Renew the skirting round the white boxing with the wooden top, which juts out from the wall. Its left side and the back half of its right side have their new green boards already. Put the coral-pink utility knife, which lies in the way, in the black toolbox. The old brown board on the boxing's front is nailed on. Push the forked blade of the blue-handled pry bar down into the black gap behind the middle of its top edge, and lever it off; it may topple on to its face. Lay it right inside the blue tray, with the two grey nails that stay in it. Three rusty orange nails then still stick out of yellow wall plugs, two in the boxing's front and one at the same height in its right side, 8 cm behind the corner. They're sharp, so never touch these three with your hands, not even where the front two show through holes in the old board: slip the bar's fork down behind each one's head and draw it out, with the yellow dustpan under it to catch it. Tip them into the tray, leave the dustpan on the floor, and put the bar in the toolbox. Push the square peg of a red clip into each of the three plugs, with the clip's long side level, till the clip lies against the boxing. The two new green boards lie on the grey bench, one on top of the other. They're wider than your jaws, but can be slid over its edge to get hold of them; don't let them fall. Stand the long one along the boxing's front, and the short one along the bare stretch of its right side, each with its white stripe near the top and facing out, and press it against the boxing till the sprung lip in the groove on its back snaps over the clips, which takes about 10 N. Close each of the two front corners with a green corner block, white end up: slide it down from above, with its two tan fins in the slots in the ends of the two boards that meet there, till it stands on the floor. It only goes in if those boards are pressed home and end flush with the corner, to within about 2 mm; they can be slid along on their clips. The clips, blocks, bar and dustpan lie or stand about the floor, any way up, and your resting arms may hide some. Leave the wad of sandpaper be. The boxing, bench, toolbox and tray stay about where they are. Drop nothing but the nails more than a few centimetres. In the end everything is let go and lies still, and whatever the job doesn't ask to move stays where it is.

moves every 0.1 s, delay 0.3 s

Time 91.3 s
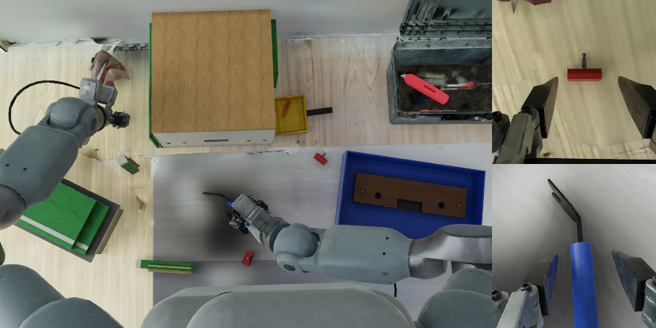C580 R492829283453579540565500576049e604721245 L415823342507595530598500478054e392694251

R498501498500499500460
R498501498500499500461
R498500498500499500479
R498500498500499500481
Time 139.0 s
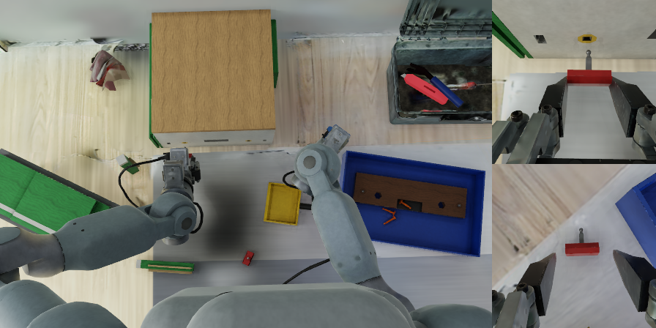C580 R552824313518595524579500439053e566736210 L461821314497582557600500505036e396705241

L499499512
L499499512
L499499510
L499499507e501502498
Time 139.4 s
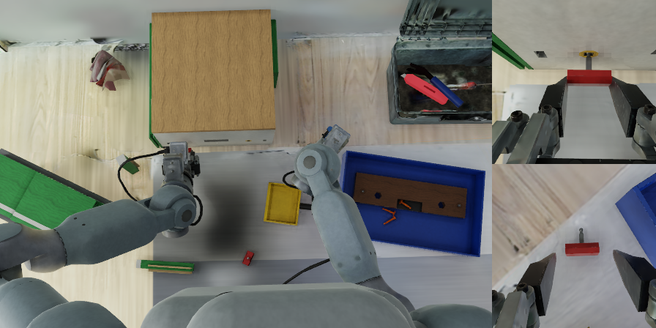C580 R552824313518595524579500439053e566736210 L461821318497582557600500505036e397706243

L500498507e501502497
L499498509
L499498510
L499498510
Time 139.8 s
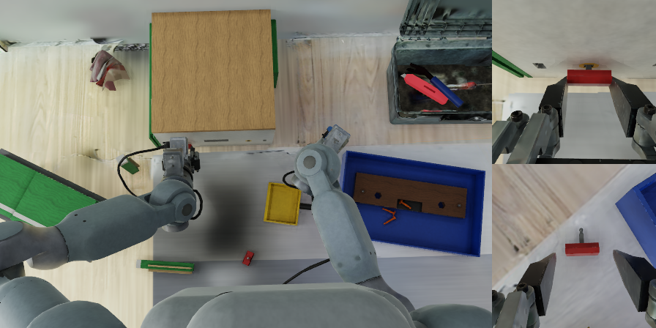C580 R552824313518595524579500439053e566736210 L461821320497582557600500505036e398706243

L499498509
L499498508
L499498508
L499498508
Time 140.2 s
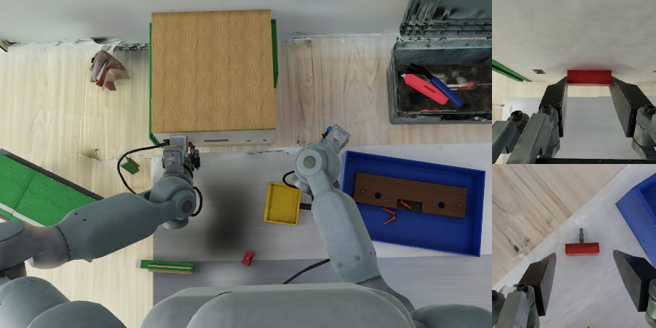C580 R552824313518595524579500439053e566736210 L461821322497582557600500505036e398706243

L499498508
L499498508
L499498508
L499498508
L499498508
L499498508
L499498508
L499498508
L499498508
L499498508
L499498505
L499499503
L500500501500500500490
hold
L500500501500500500518
L500500501500500500518
L499500501500500500515
